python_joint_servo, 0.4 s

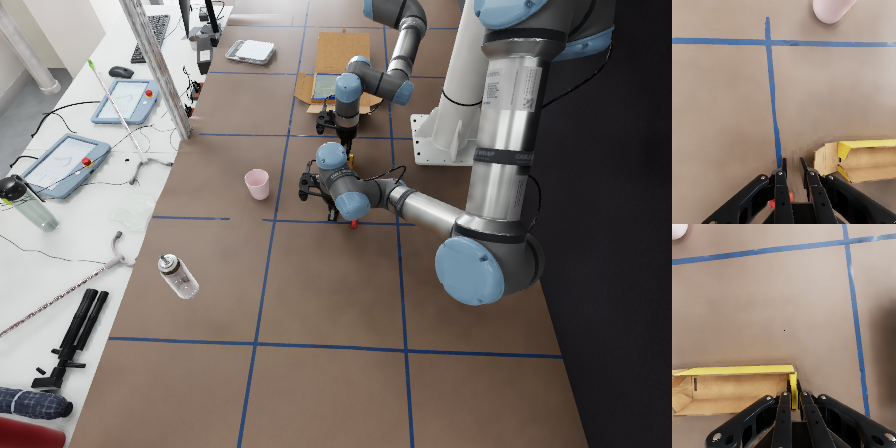R joints 20 -25 63 -88 102 83, 372 121 26, -1 -5 -100, -12 -99 5, 10. L joints -40 -96 -98 -123 -122 -58, 403 377 26, -2 -16 -99, -10 -98 16, 23. Camera 372 1111 1020, 2 -57 -82, -100 -3 -1
right.servo_j([0.346, -0.442, 1.101, -1.543, 1.786, 1.444])
right.gripper.move(0.010)
left.servo_j([-0.699, -1.682, -1.711, -2.149, -2.121, -1.020])
left.gripper.move(0.023)

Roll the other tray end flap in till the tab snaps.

right.gripper.move(0.000)
left.servo_j([-0.692, -1.691, -1.685, -2.207, -2.137, -1.046])
